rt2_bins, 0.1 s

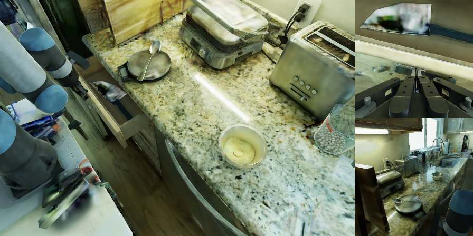R 243 197 -54, 13 2 -99, 24 -97 2, 1. Camera 185 -464 620, 35 43 -83, 78 -63 0

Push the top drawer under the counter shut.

0 132 128 128 129 124 124 255
